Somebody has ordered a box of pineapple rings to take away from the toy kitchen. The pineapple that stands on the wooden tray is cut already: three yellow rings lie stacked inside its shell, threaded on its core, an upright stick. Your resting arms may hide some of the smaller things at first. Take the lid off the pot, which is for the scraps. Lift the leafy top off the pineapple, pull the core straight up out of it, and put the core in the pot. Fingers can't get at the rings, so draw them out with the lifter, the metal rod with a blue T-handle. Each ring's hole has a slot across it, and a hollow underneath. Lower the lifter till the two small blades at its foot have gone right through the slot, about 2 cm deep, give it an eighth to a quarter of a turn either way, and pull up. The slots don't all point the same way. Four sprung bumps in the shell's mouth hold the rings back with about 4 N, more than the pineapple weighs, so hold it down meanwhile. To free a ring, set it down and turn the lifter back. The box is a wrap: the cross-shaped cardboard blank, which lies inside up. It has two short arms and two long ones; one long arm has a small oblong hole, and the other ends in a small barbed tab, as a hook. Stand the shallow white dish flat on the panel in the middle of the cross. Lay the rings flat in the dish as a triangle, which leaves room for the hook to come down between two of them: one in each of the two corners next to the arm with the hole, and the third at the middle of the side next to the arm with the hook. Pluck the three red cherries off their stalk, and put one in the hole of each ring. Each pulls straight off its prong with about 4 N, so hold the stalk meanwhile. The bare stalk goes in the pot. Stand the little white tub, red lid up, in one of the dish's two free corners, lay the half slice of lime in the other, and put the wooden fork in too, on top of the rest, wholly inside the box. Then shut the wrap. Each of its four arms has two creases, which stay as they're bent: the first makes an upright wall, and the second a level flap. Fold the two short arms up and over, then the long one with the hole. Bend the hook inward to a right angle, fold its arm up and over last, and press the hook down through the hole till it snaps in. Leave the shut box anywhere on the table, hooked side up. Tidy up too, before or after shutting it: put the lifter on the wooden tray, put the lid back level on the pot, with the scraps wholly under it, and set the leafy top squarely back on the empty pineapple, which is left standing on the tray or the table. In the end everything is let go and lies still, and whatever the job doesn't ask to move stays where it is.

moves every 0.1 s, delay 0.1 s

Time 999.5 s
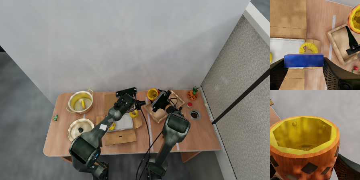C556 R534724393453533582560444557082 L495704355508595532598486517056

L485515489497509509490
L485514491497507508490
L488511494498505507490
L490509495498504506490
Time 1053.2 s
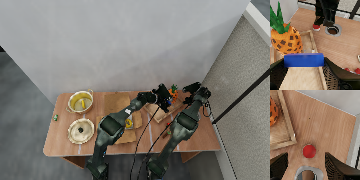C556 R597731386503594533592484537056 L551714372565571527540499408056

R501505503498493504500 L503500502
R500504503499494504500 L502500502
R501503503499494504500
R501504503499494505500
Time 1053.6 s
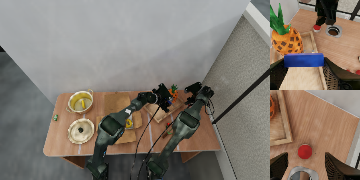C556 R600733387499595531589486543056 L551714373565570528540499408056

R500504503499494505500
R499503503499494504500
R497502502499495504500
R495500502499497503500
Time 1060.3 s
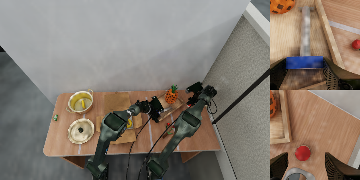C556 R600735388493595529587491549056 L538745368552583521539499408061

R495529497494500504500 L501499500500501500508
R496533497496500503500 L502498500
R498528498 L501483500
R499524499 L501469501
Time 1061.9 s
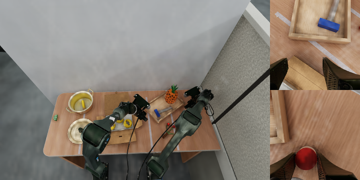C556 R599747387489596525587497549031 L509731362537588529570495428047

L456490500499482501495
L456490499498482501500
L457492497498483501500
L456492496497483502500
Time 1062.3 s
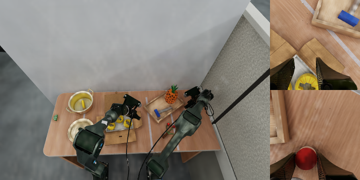C556 R599747387490596525587497549031 L494728360528590534583495445034

L455492496497482502500
L456492496498482502500
L456493496498482501500
L456493496498482501500
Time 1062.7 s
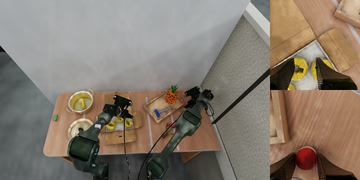C556 R599747387490596525587497549031 L481727359520592535591495460034

L457492496497483501500
L456492495497483502500
L455492495498483502500
L456492495498483502500
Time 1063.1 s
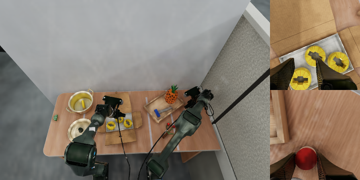C556 R599747387490596525587497549031 L466724357510593534598496480034

L458493495498483502500
L463493495498485501500
L467493496499487501500
L473493498500489501500
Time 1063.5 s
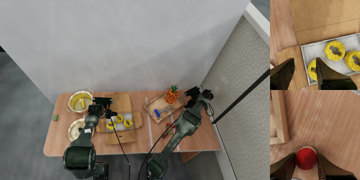C556 R599747387490596525587497549031 L453724354503595531600498496034

L480492500501491501500
L483492501501493501500
L485492502501494501500
L487492502501494500500
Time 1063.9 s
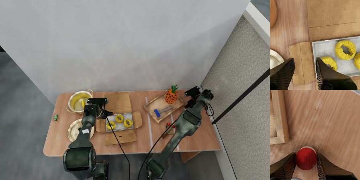C556 R599747387490596525587497549031 L448723353500596530600499504034

L488492502502495500500
L489493502502495500500
L489493502502495501500
L489492502502495501500
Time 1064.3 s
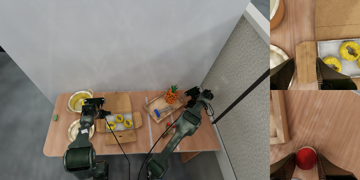C556 R599747387490596525587497549031 L445723352498596529600499508034

L492492503502496501500
L495492503502497500500
L497493504
L497493504
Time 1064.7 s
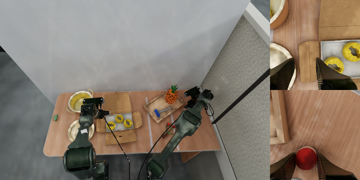C556 R599747387490596525587497549031 L443722352497596528599500511034

L497494504
L498494503
L499495502
L499497502
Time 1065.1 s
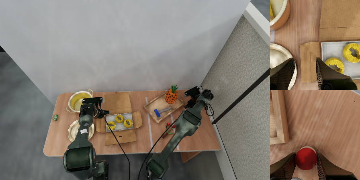C556 R599747387490596525587497549031 L443722353497596529599500511034

L499498501
hold
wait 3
R500487500501500499490
R500474500502500498490
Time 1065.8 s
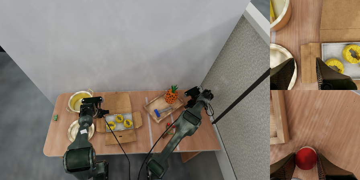C556 R599747387489596525587497549031 L443721353497595530599500512034

R496459497504500497490
R495444496506501495490
R485451490505503496490
R475464485504504497490
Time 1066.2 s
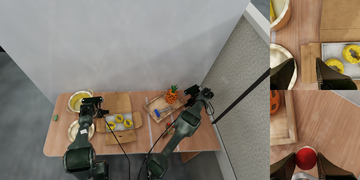C556 R595737385491596528587494549031 L443721353497595530599500512034

R468478481502504499490
R469483482502505498490
R470483484503505498490
R471482484504506497490
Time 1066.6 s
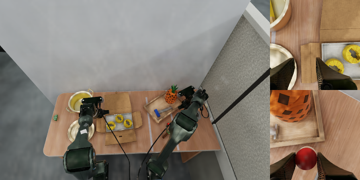C556 R583734378490596526588496547031 L443721353497595530599500512034

R471482484503505497490
R471482484503505497490
R471482484503505497490
R471483484503505497490
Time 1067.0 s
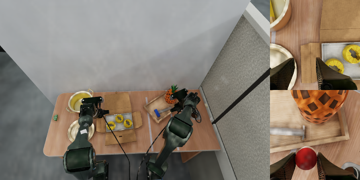C556 R569731370491596526590497543031 L443721353497595530599500512034

R471484484503505497490
R471484484503505497490
R471485486503506497490
R470486487503506498490
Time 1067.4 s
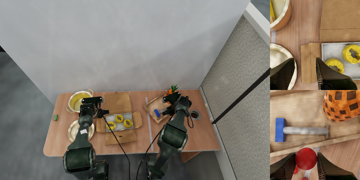C556 R556729363492596526592497540031 L443721353497595530599500512034

R469487489502506498490
R467489492502505498490
R466490494503506498490
R466491496503506498490
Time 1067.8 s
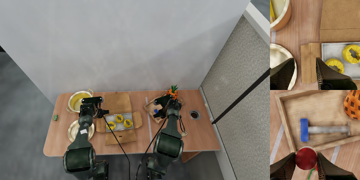C556 R542728358493597525593498536031 L443721353497595530599500512034

R466492500504506498490
R465494504504506498490
R465494506504506498490
R465495509504507499490
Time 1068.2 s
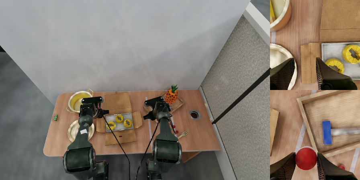C556 R528729356495597524595497532031 L443721353497595530599500512034

R465496512504507499490
R464498514504507499490
R464500516503506499490
R463500519504506500490
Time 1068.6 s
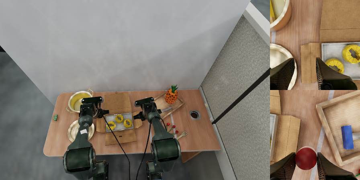C556 R515731356497597523596497526031 L443721353497595530599500512034

R463499522504506500490
R463499522504506501490
R466499522504506501490
R471498520504505500490
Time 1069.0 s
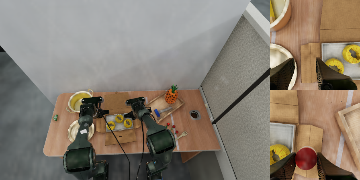C556 R502734359498597523598497521031 L443721353497595530599500512034

R476496518505504500490
R484494516504503500490
R488494514504503500490
R489494514504502500490
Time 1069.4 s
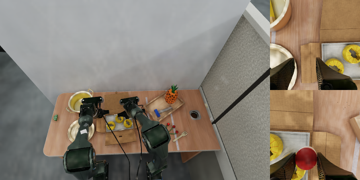C556 R494736361499597524598497519031 L443721353497595530599500512034

R491494513503502500490
R492493512503502500490
R493493512503502500490
R494493511503502500490
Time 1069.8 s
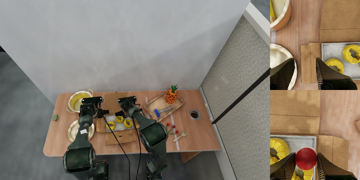C556 R491737362499597524598497517031 L443721353497595530599500512034

R494493511503502500490
R495493511503502500490
R498492510503501500490
R501492509503501499490
